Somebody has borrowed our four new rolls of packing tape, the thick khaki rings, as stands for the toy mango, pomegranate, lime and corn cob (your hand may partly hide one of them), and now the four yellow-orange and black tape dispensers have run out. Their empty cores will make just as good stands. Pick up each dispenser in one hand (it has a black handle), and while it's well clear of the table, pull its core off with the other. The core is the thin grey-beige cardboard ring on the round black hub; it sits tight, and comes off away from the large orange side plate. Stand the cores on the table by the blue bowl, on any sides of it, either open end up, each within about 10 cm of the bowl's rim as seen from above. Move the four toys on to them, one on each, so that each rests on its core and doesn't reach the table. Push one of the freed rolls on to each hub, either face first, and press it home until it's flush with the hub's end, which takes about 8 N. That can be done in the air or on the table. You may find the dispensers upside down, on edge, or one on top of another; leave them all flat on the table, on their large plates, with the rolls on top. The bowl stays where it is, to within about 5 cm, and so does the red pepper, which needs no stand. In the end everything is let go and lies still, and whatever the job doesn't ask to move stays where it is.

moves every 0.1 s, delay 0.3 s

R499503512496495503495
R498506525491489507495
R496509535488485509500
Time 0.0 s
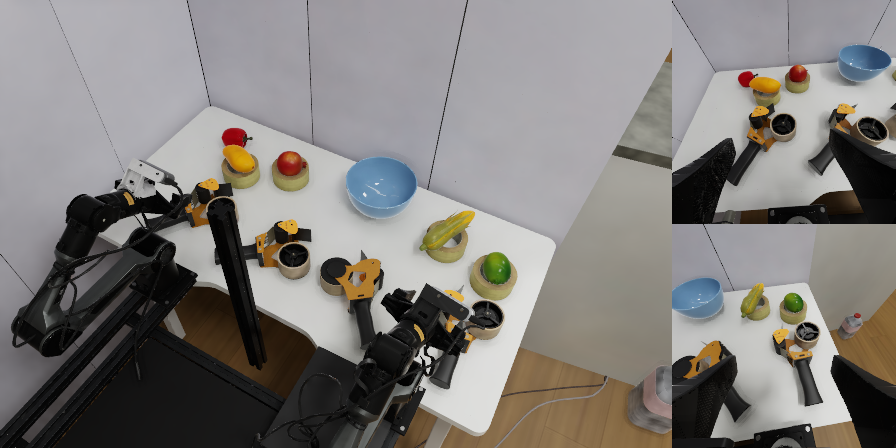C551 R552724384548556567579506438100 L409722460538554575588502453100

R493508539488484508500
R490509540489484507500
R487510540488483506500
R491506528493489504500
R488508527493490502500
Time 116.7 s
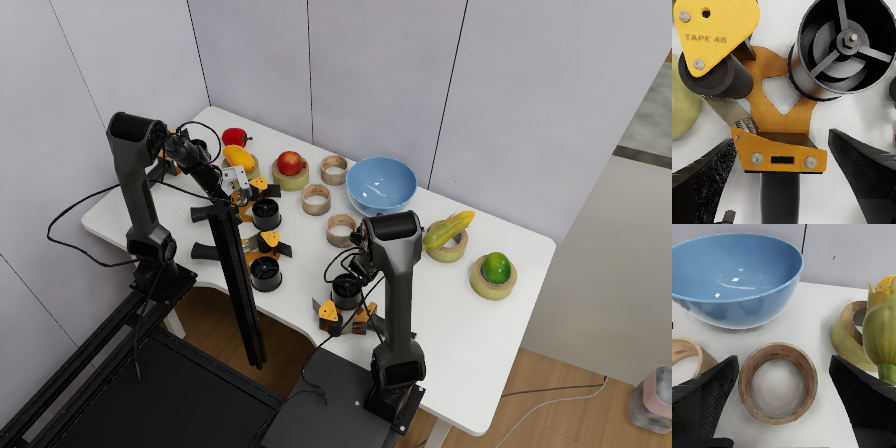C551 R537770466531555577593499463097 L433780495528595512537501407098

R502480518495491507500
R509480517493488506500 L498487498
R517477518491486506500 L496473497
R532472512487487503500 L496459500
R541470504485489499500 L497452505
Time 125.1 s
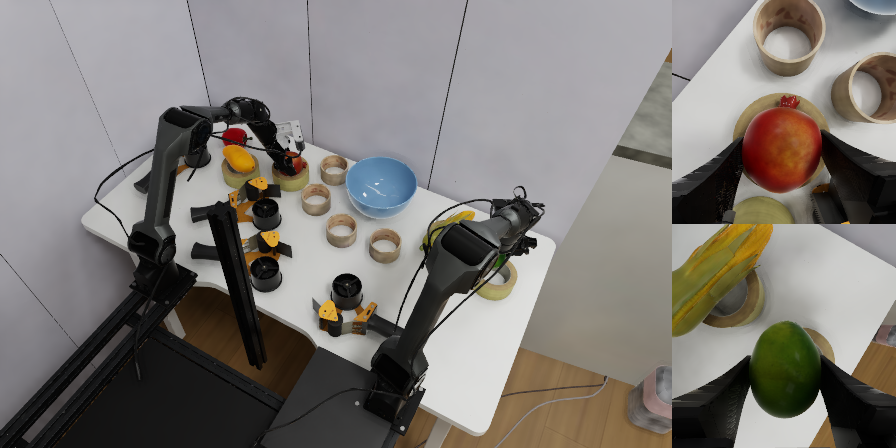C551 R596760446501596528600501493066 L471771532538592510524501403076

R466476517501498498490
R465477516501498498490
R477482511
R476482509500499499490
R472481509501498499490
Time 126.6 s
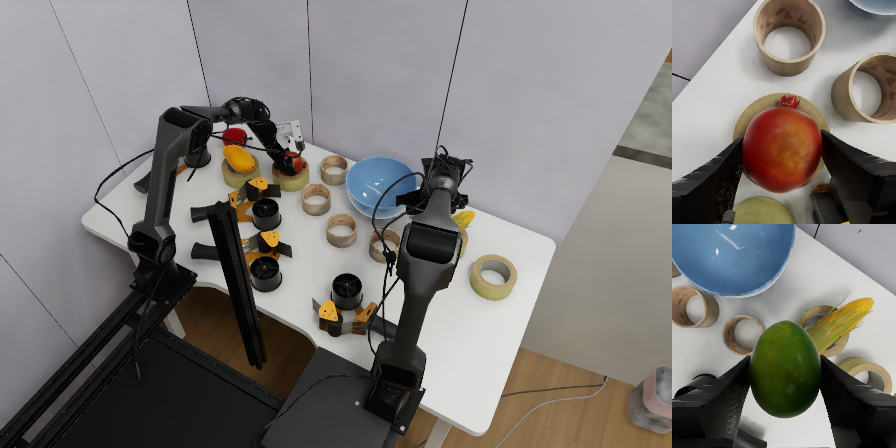C551 R556743462498595530600501504066 L471771532538592510524501403076

R474481501503499499490 L501491500
R471481500503499499490 L501481500
R466479500503499499490 L502474500
R463485503 L509469503501499500490
R463492507502499499490 L516467505501498500490
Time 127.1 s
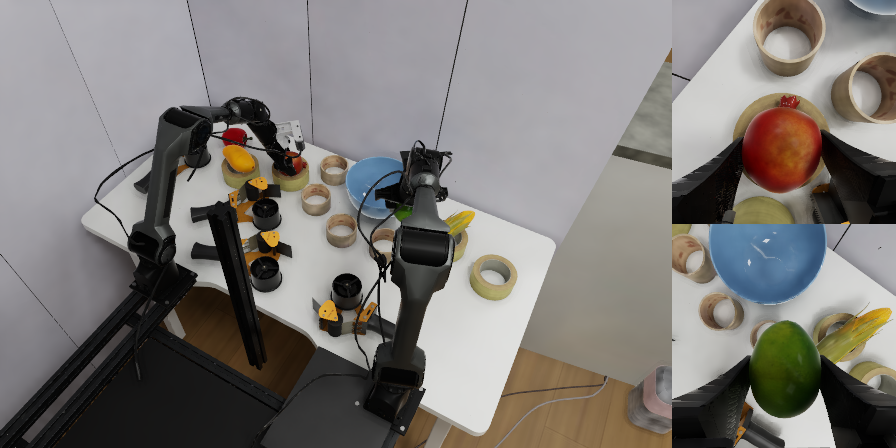C551 R542738463497595532600501507066 L471771532538592510524500403076

R471495508 L517472505
R475506512500500499490 L522479505501497500490
R477515517 L527486506500495501490
R478519520499500499490 L529491506500495501490
R478522522 L531494504499494501490
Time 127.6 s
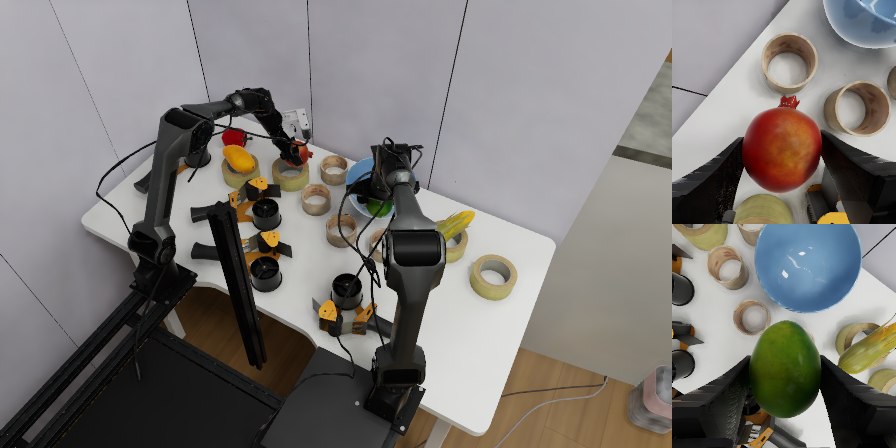C551 R526736465496595532600502509066 L477761533539592511526500403076

R479524522500500499490 L532496503500494501490
R479525522500500499490 L534497503500493500490
R486516517 L524498503500495501490
R487518516 L520502502500495501490
R487522516501500498490 L519505502500495501490
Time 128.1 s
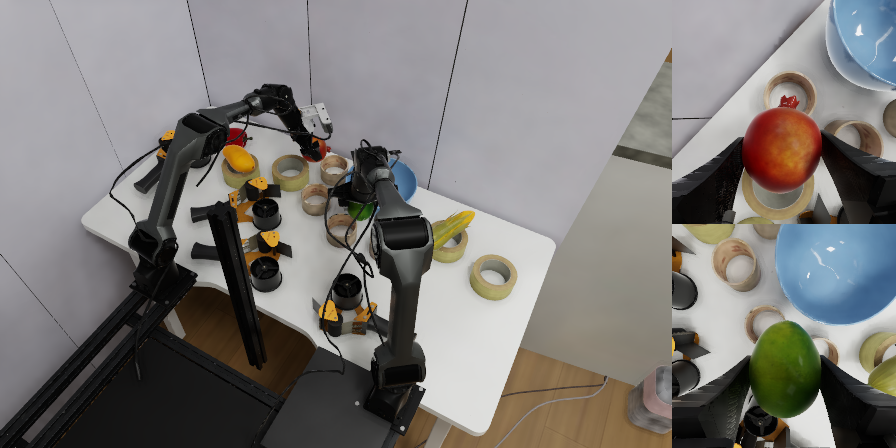C551 R515749471495596528599502510066 L492760535538592513533500406076

R485527517 L521507503501494500490
R487528514 L517510502501496500490
R491524512 L512511502501497500490
R494519510502500499490 L508509504502497500490
R496516508 L506506506503497499490
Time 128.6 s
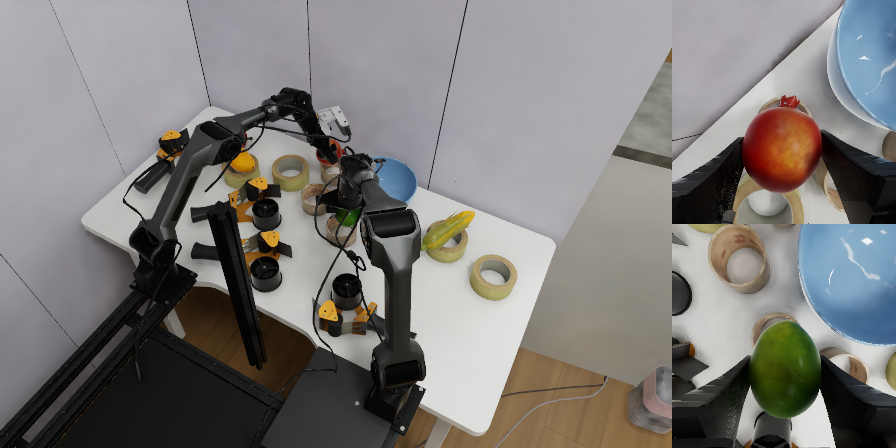C551 R509761475496597525599501511066 L501764534536592514538499408076

R498511505 L505501506503498499490
R500509504 L503501506503499499490
R502507503 L501503505
R502508503 L500503505
R503509502 L500504504
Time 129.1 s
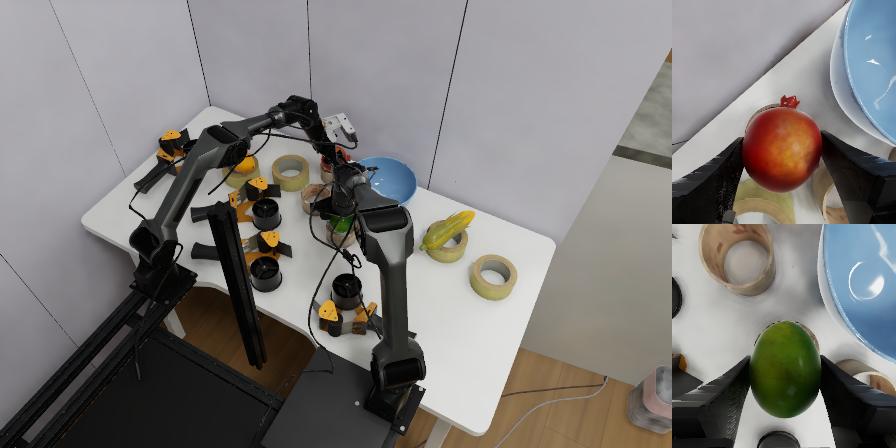C551 R506768477496597526599501511066 L503769534536592515540499408076

R503508502 L500505503
R503508502 L500505503
R503506502 L500503503
R503504502 L500500503
R503503501 L500499503
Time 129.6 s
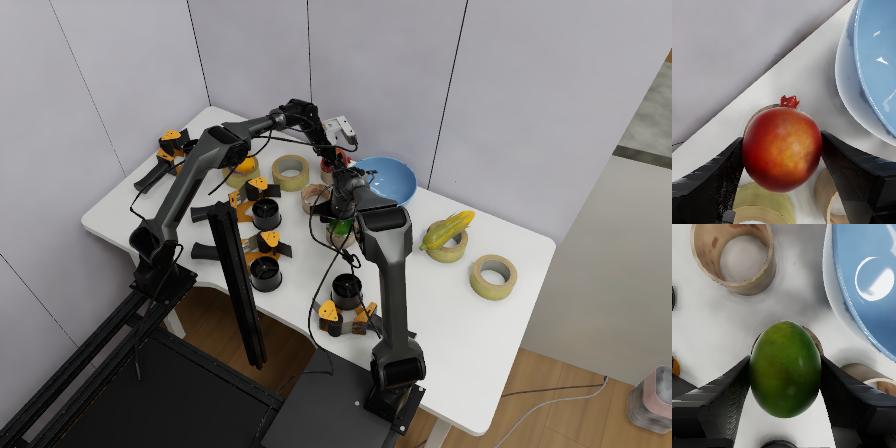C551 R506771477496596526599501511066 L503771534536592516541499409076

R503503500 L500498503
R503503500 L500498503
R503502500 L500498503
R503502500 L500498502
R503502500 L500498502
R502502500 L500499502
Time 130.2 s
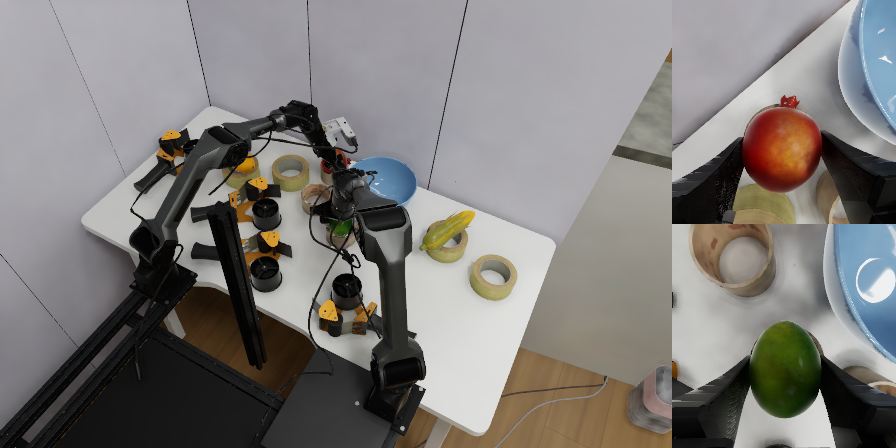C551 R506772477496596527599501511066 L504772535536592516541500409076

R502502500
R502502500
R502502500
hold
hold
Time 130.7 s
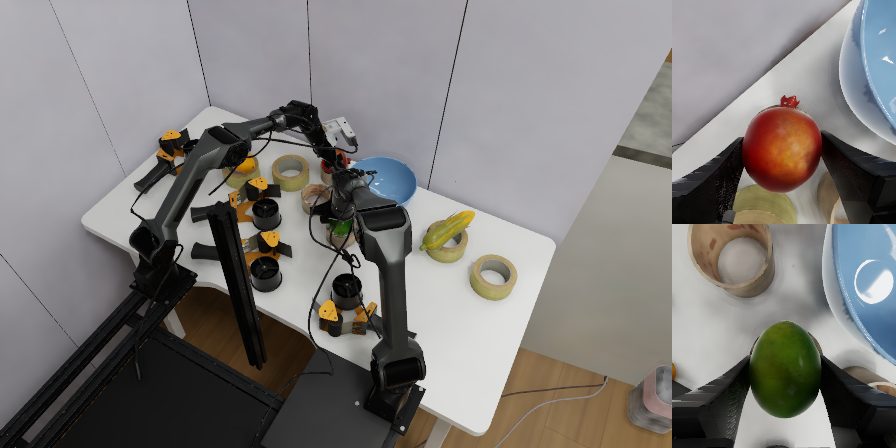C551 R506772478497596527599500511066 L503772535536592517541500409076

R500501499499499500525 L500499500500500500525
R500501499499499500525 L500499500500500500525
R500501499500500500519 L500499500500500500518
R500496501
R499493502
R499492503
R499493503
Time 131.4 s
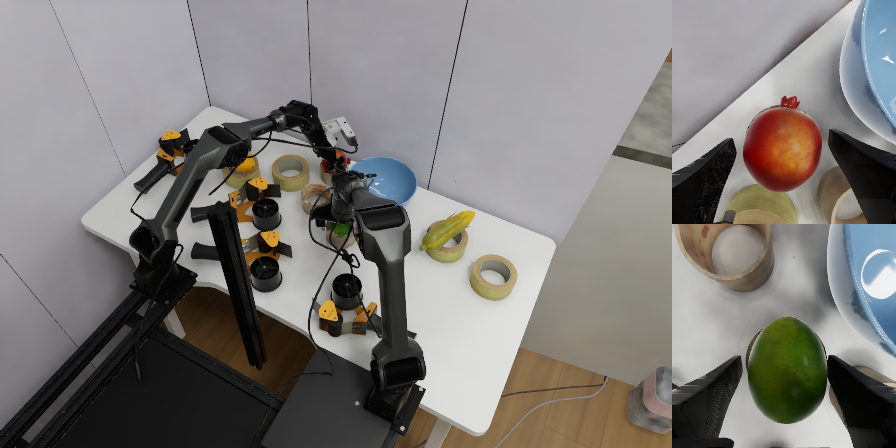C551 R506774476497597525599500511090 L504772535536592517541501409099

R499479502
R499465502
R500465501
R502462499
R503461498499501500500
R502464497
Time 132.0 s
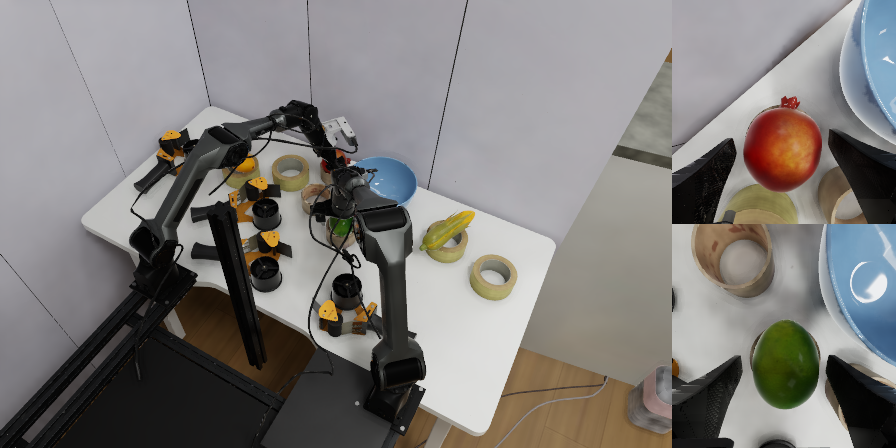C551 R506766478497596528599500510090 L504772535536592517541501409099

R510465498498504501500
R518467499498508501500
R530478500497513501500
R538487501498517501500
R530495500498514501500
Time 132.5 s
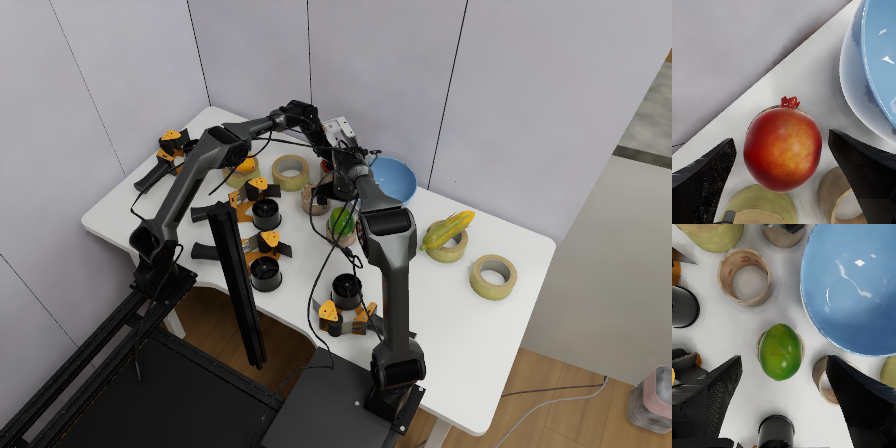C551 R510752479499596528600499508090 L504772535536592517541501409099

R533500500498514501500
R537501500499515500500
R535502499499515500500
R539504498499517500500 L500489500
R541505496499517500500 L499478499
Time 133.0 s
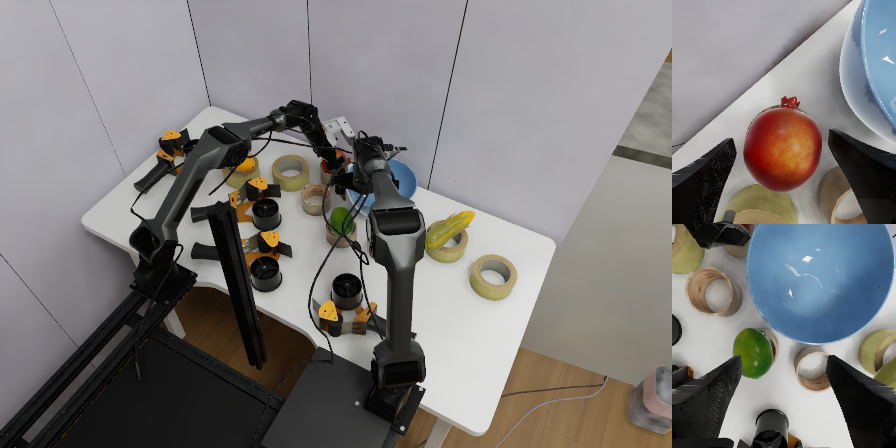C551 R523750480503596527599501488090 L504772535536592517541501409099

R537505496499516500500 L499474499
R539505496499516500500 L493472497499497501500
R540505495500517500500 L488471495498496502500
R537506495500516500500 L486475495498495502500
R538506493500516500500 L480480492498494503500
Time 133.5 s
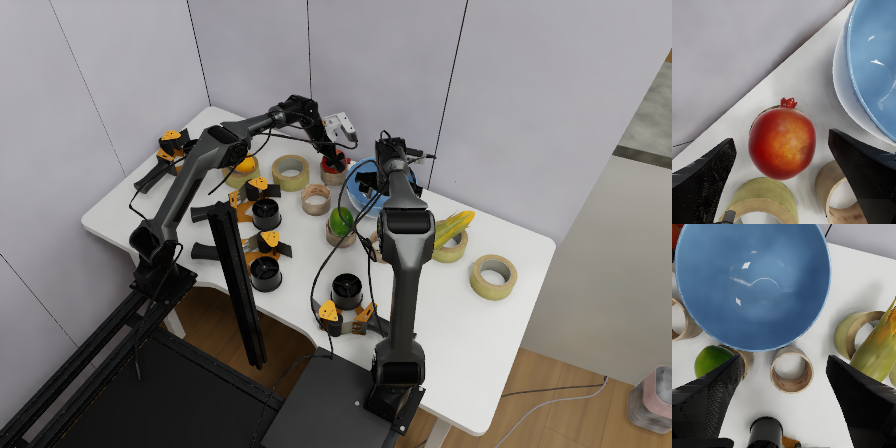C551 R539751479509597524594500465090 L503766535535592516540501409099

R540505492500517500500 L473486490497492505500
R536505492500515500500 L472492490496492505500
R537506490500516500500 L468500488495492506500
R536506490500516500500 L466506487495492506500
R535506490500515500500 L466508488496491506500
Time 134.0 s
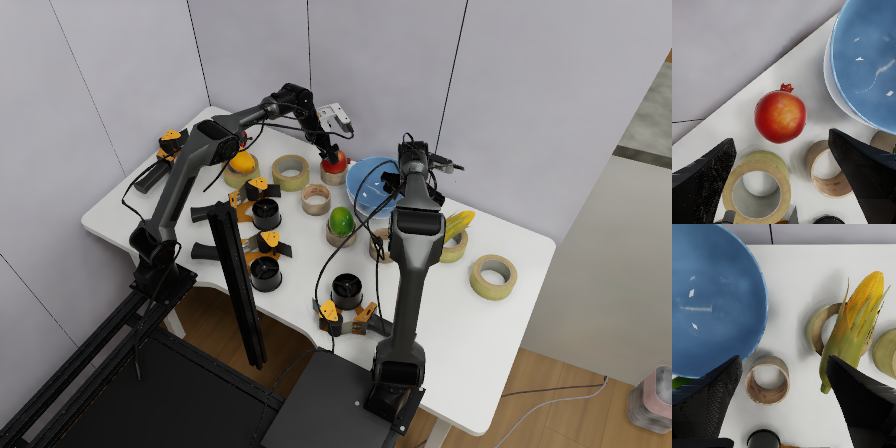C551 R555753476514597522583500444090 L496757531529594516546500411099

R523504493500510500500 L477505494498493504500
R519504493500508500500 L483505497499494502500
R516505493500508500500 L485506497500495501500
R515505493500508500500 L485507497500495501500
R515504493500507500500 L486507498500495501500
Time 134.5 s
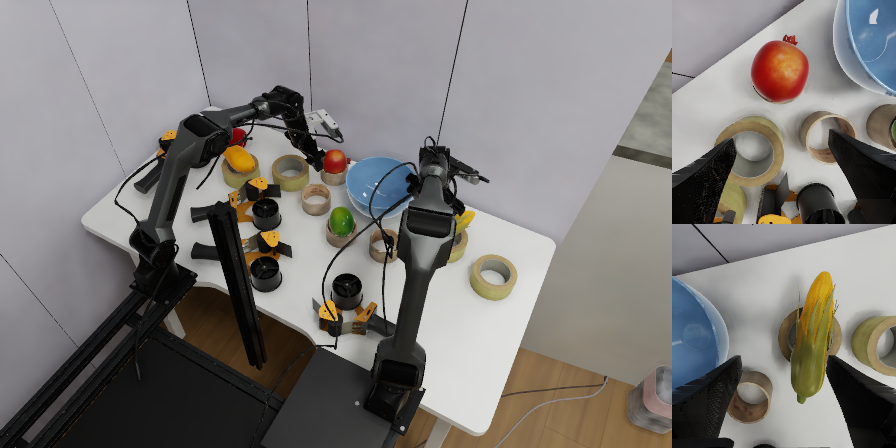C551 R568754473518596519572500431090 L485760525520597512553500415099

R513503495500506500500 L488505499500496501500
R511502496500505500500 L490504499500496501500
R510502496500504500500 L491504500500497501500
R509502496500504500500 L491504500500497500500
R509503496500504499500 L491504500500497500500
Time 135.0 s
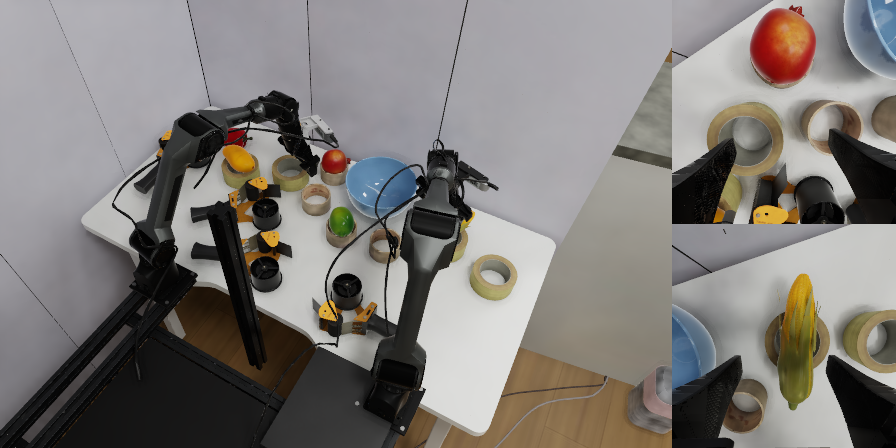C551 R573755471520596518565501424090 L481762523517598511556500417099

R507503497499503499500 L492502501500497500500
R505502498 L495500501
R503502498 L496499502
R502502499 L497499502
R501502499 L497500503
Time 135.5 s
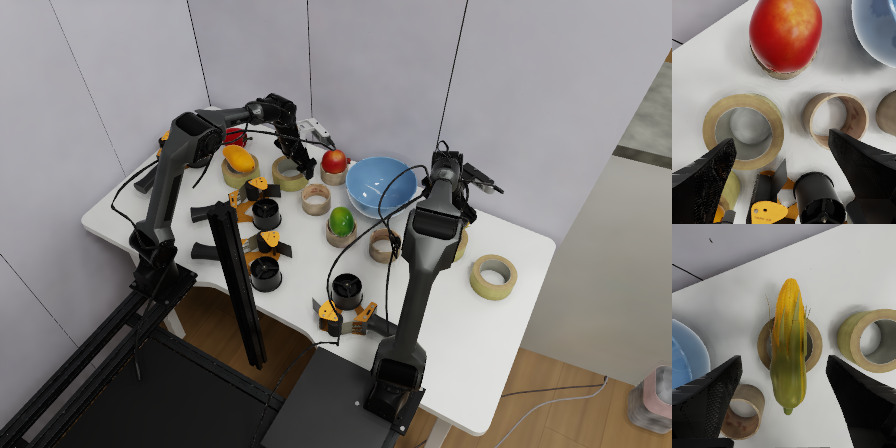C551 R576755470521596517563500422090 L478764522515598511557500418099

R501502499 L497500503
R501502499 L498500502
R501502499
hold
hold
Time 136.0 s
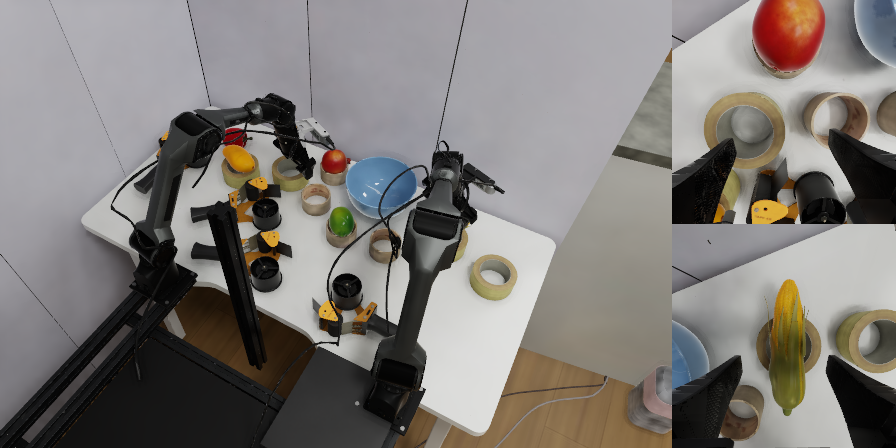C551 R576755470521596517562500422090 L478764522515598511558500419099

hold
hold
hold
hold
R500499500500500501492 L500500500500500500460
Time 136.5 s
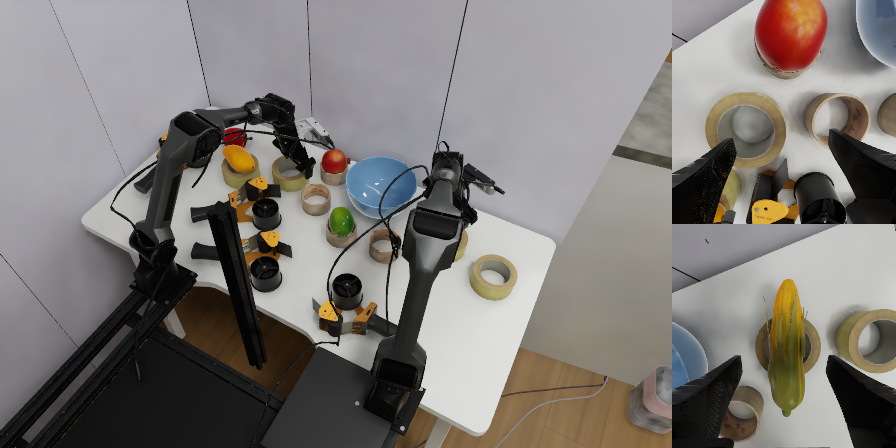C551 R576756470521596517562500422090 L478764522516598511559500419099

R500499500500500501492 L500500500500500500460
L500500500500500500461
L500500500500500500480
L500500500500500500493
hold
hold
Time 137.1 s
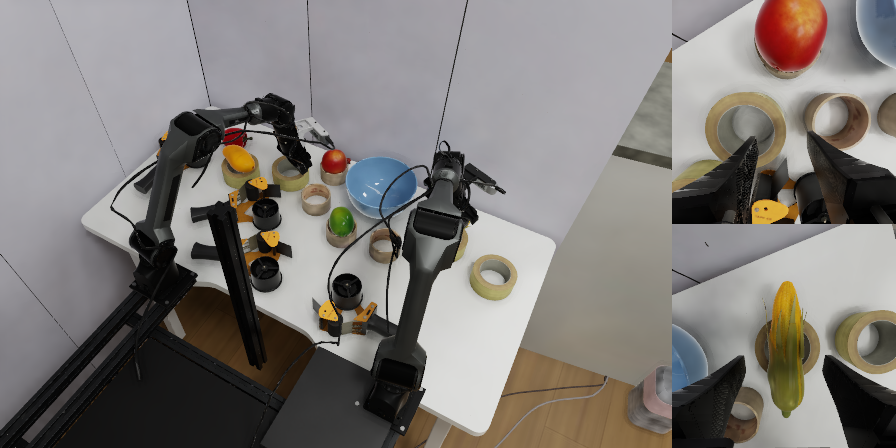C551 R577755470522596517562500421083 L478764522516598511559500419046

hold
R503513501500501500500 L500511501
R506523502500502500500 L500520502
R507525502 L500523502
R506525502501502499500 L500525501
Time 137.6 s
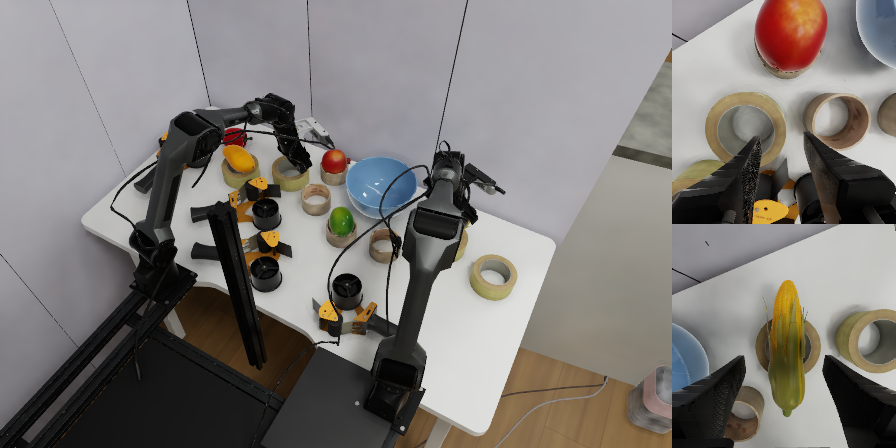C551 R576756470521596517562500421083 L478764522516598512559500419046

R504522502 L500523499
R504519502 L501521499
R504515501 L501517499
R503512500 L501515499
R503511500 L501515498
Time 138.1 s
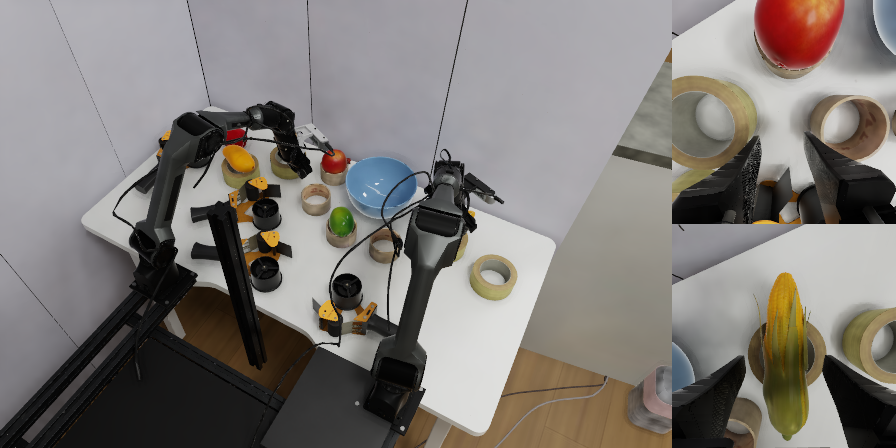C551 R578765470520597516560500420083 L478771523516598513559501419046

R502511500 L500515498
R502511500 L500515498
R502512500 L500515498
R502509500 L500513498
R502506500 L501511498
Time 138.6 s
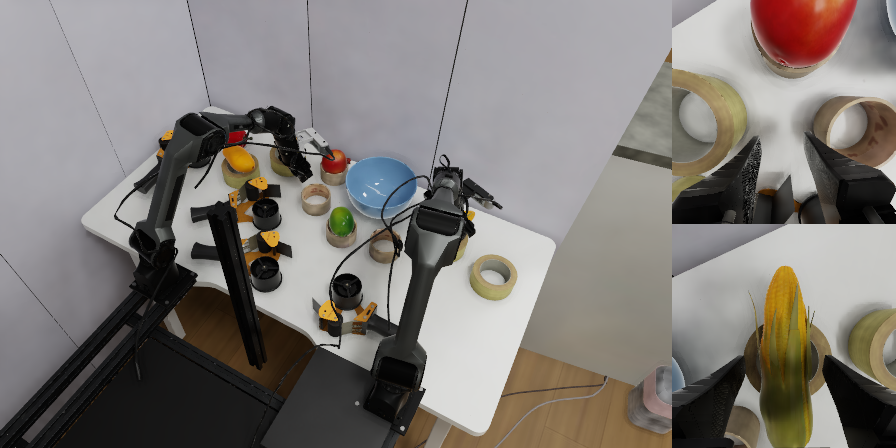C551 R578769470521597516560500420083 L478775523516598513559501420046

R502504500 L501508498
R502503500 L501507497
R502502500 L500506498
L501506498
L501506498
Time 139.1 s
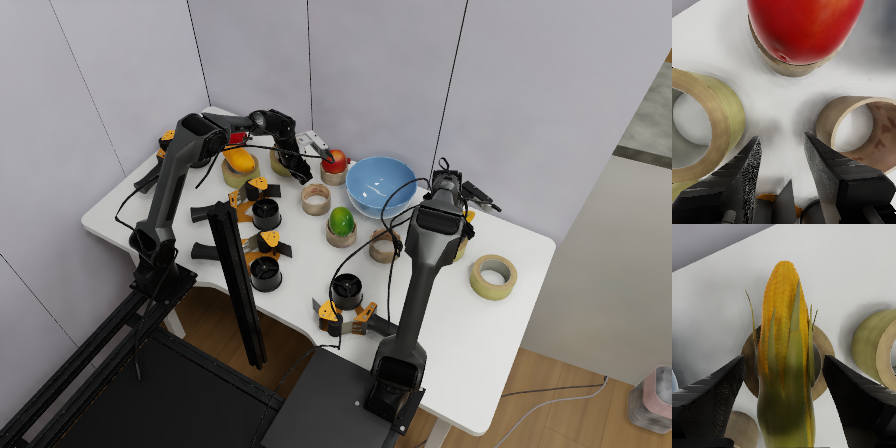C551 R578771470521596516560500420083 L478776523516598513559501420046

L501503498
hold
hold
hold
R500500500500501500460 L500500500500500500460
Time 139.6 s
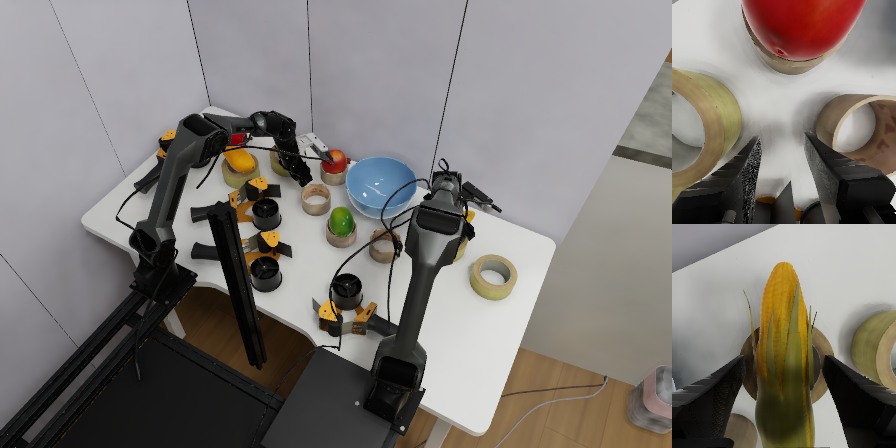C551 R579771470522596517560500420083 L478778523515598512559500419046

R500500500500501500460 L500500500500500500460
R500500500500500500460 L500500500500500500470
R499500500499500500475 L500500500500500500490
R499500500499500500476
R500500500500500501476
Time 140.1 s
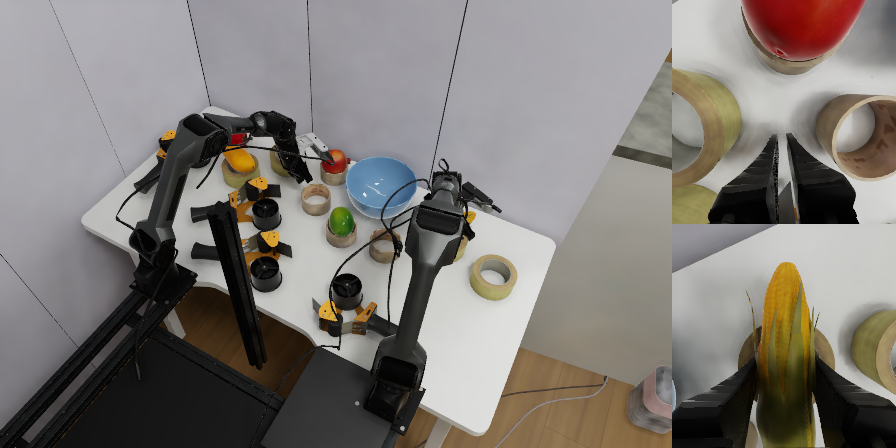C551 R579772470522596516559500420050 L478778523515598512559500419000

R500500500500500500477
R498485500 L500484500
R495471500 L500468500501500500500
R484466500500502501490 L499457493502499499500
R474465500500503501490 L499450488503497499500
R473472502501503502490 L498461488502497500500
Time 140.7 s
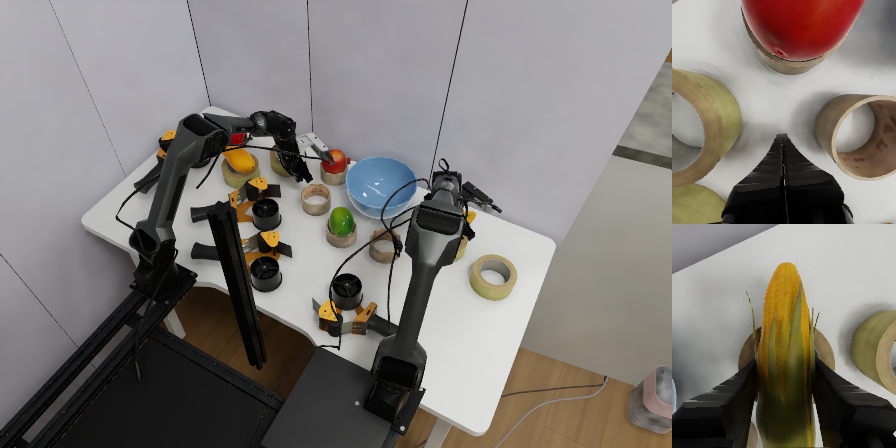C551 R579770470522596516559500419050 L478776523515598511559500419000

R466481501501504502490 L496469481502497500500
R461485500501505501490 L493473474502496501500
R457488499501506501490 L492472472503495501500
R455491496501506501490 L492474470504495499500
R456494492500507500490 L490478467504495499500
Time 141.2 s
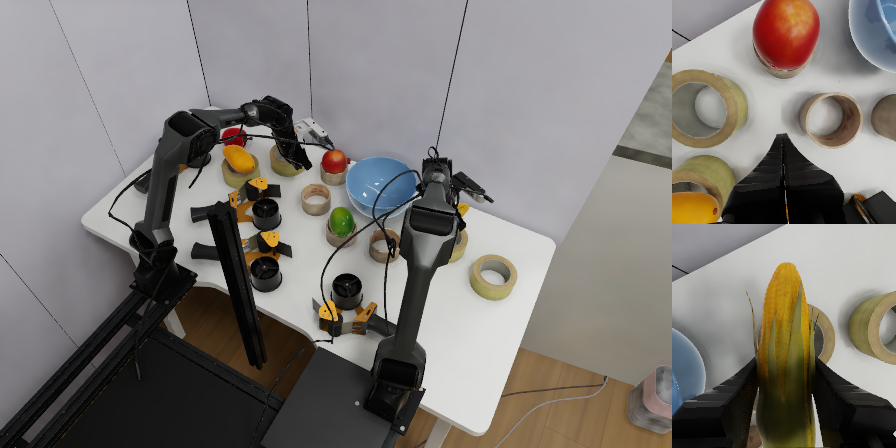C551 R569762471521597514555500417050 L477760518517597515562501421000

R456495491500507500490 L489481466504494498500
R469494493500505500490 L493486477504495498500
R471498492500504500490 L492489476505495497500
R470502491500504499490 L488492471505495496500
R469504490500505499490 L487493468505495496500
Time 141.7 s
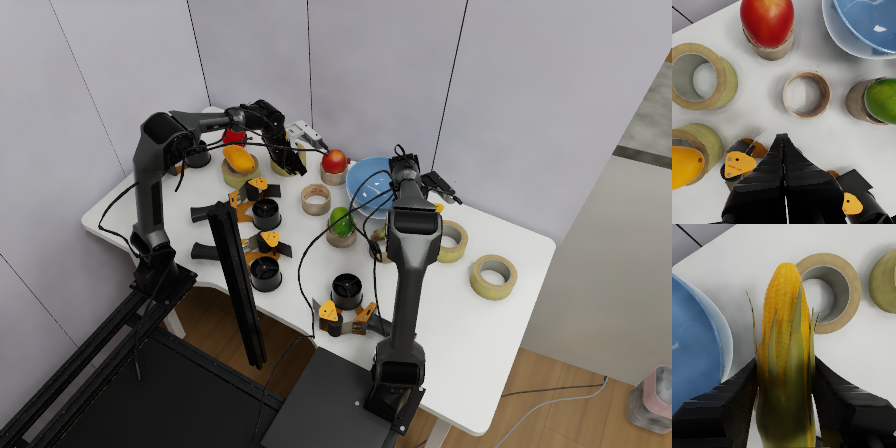C551 R551761470522597513548501412050 L474752504517597520567503426000

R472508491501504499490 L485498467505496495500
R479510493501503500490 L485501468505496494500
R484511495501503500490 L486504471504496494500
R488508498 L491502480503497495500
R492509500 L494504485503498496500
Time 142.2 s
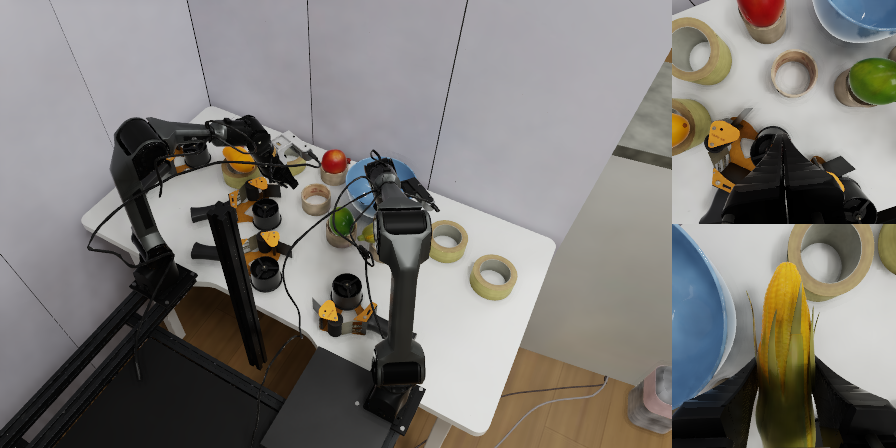C551 R540764466524597509542498409050 L467751491520594526572504430000

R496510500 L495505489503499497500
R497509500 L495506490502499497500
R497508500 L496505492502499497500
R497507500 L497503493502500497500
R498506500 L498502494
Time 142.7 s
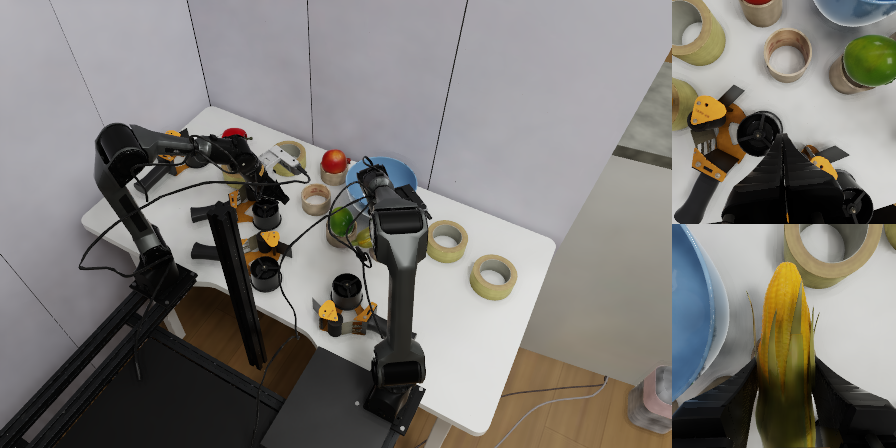C551 R538768465524597510540499408050 L463755483523593529574502433000

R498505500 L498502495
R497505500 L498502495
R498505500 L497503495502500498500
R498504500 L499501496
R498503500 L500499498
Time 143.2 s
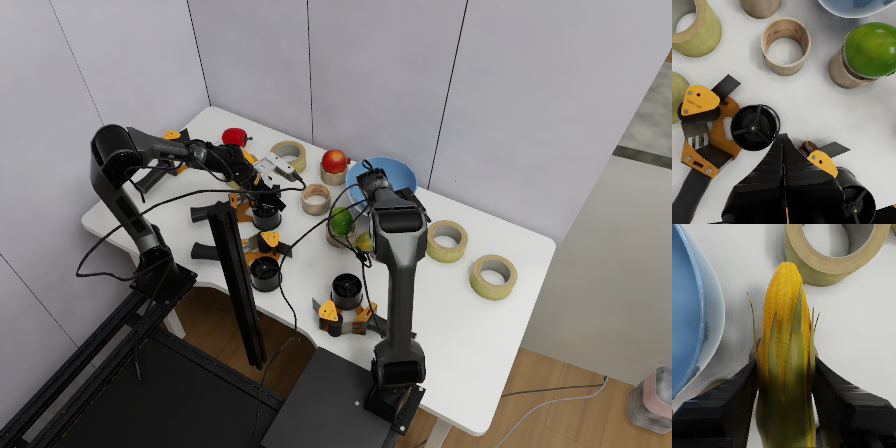C551 R538770465524597510540499408050 L462757481525592529574501433000

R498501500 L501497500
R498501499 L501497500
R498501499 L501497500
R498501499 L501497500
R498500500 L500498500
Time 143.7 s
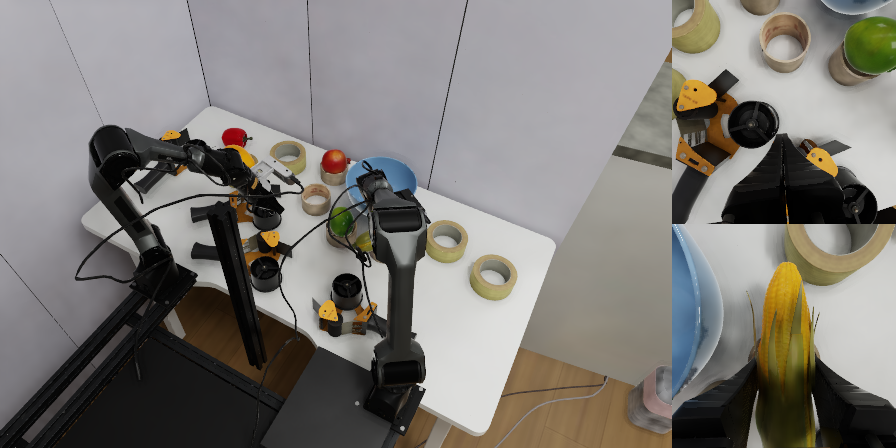C551 R538771465524597510540499409050 L461758480526592530575501434000

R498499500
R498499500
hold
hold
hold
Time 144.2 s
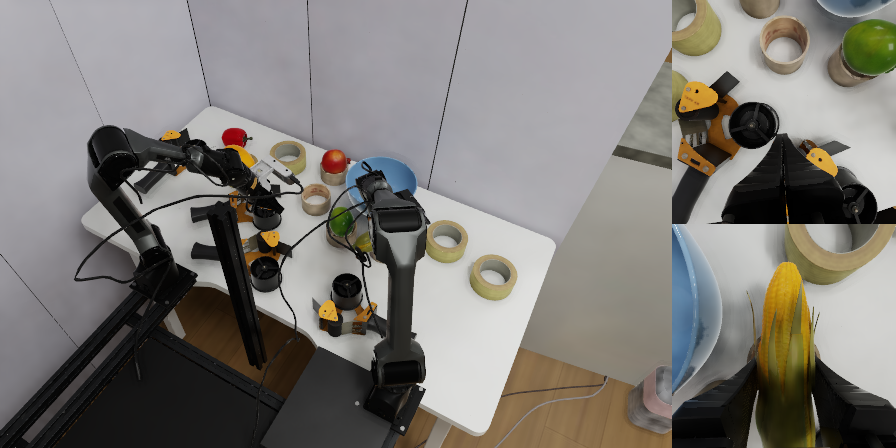C551 R538772465524596510541499409049 L461757480527591531575501433000

hold
R500499500501500500534 L500500500500500500540
R500499500500500500534 L500500500500500500540
R500499500500500500525 L500500500500500500533
R501498501500500500506 L500500500500500500513
R501498501
hold
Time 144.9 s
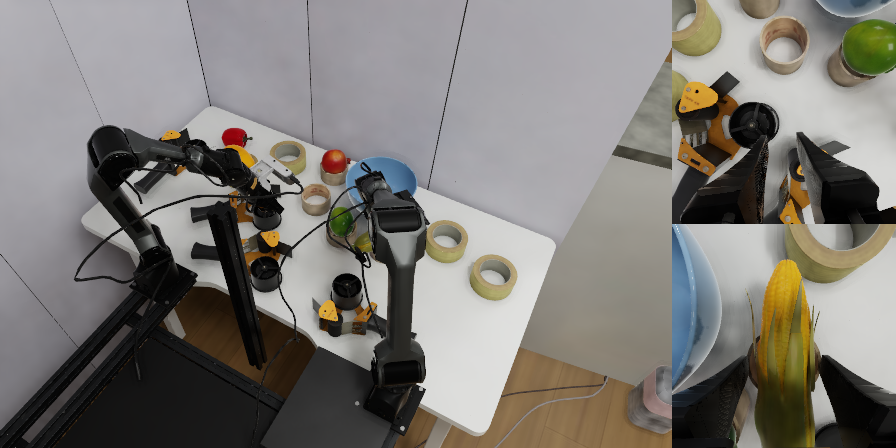C551 R537772465524596510541499409082 L461757480527591531574501433042

R500499501
R500498502
R501487502 L505498514499498501500
R502476501 L509495528499496503500
R503469500 L512493539499495504500
R509468497500499500500 L510496542498494505500
R515469496501498501500 L508498542497494505500
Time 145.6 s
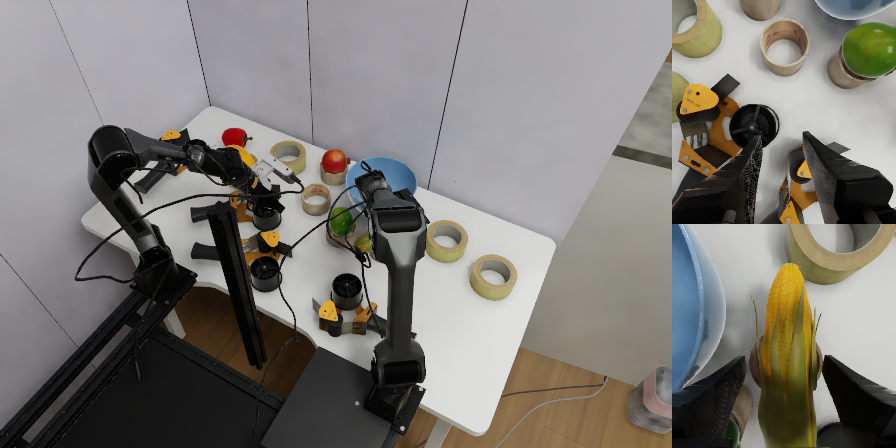C551 R537769466524596512541501409082 L463756483526591532575501434044

R520470497501497501500 L507499542497495505500
R516481497 L503501527497497504500
R520482497500497501500 L501502528497497503500
R525481496501496501500 L500504533497496503500
R531476497502495501500 L502503541497495504500
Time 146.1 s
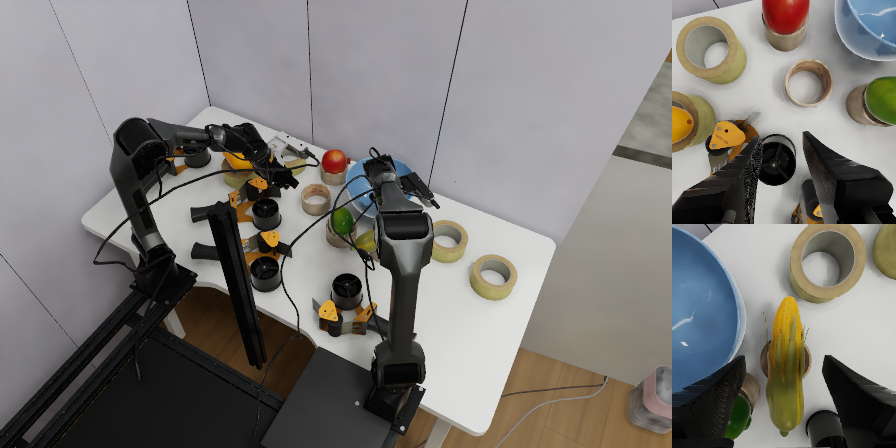C551 R542755467524596517544505410082 L468754500520592533580504440044

R535479497502495501500 L499504543496495504500
R535485496502495501500 L497505543495496503500
R535490495501495501500 L495506543495496503500
R535499495500495501500 L493508542495497503500
R534507496499495500500 L491509541495497502500
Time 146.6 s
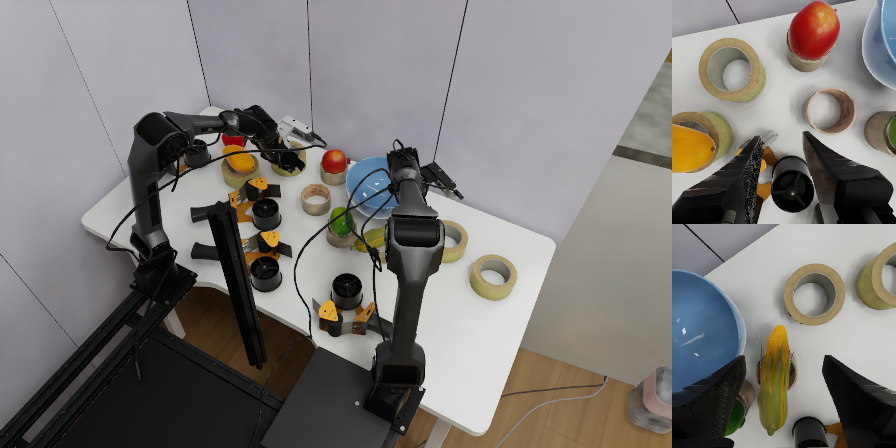C551 R554747466522595521550508414082 L469754516515594532583505444044

R533511497498495500500 L489510540495497502500
R532520496496495501500 L487511540495498501500
R532529494495496502500 L485512539495498501500
R530532495494496502500 L485513536495498501500
R522525497496497502500 L489510524496499501500
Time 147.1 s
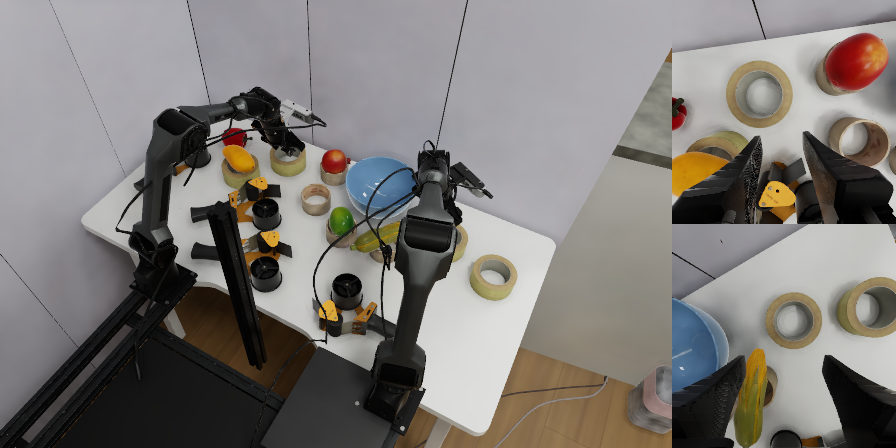C551 R569748463521596520555506417082 L467757534512595529585505448044

R517522496496498502500 L489509519496499500500
R515519497498498502500 L490508517496500500500
R515518498498499501500 L491508515496500499500
R513517498 L490508513496499499500
R511516498498499502500 L491507511497499500500
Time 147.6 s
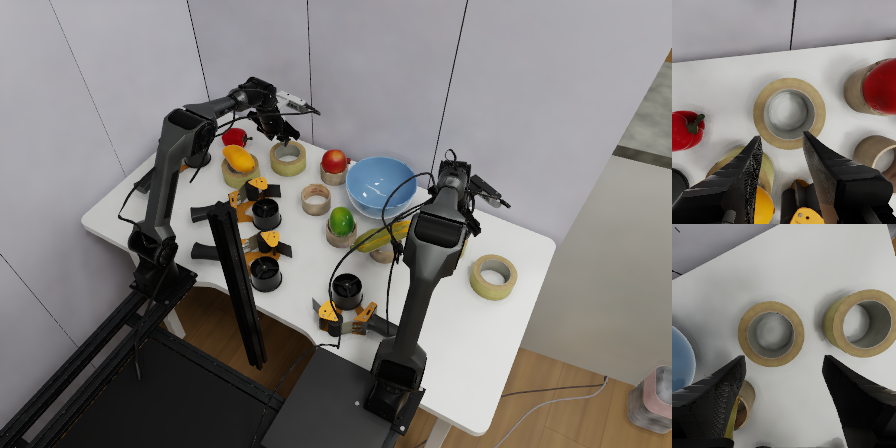C551 R578757461518597515558502418082 L462760546511596526586504449044

R509513498 L493506509497500500500
R508513498 L494506507
R507511499499499501500 L494506506
R507511499 L494505506497500499500
R507512498499500501500 L494505507497500499500
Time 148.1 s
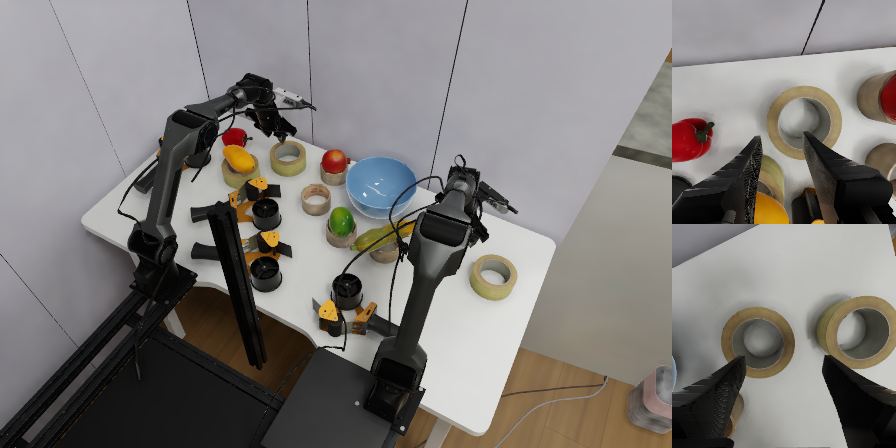C551 R582761459517598513559500419082 L460762551511596525587503450044

R505510499 L496504504
R503508499 L497504502
R502507500 L498503499
R501506500 L499503499
R501506500 L498503499
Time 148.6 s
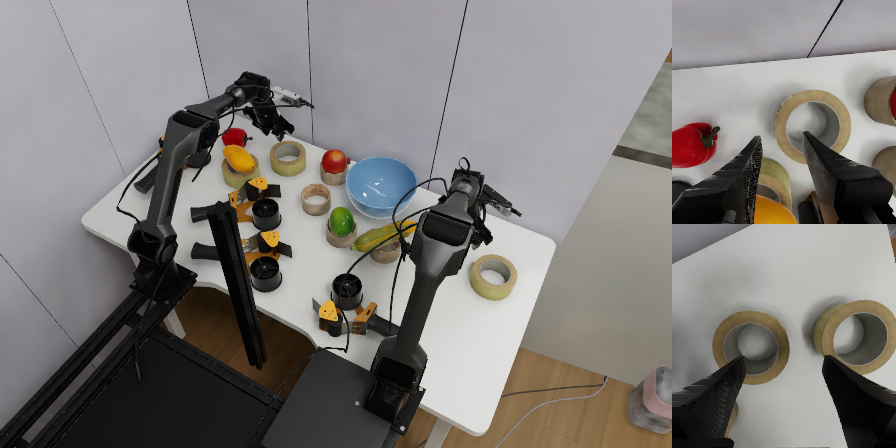C551 R584763459517598512559500419082 L458763554511596524587502450044

R501506500 L498503499
R501505500 L499502499
R501503500
hold
hold
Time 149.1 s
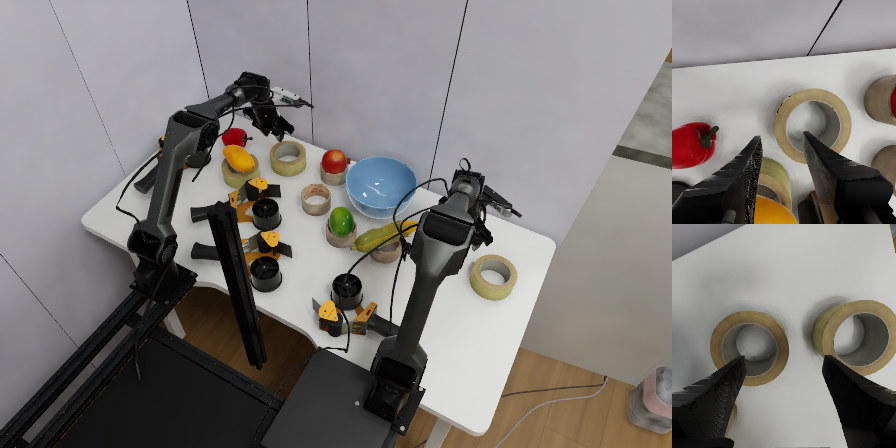C551 R585764459517598512559500419082 L458763553512597522587501450044

hold
hold
R500500500500500500463
R500500500500500500463
R500500500500500500478
hold
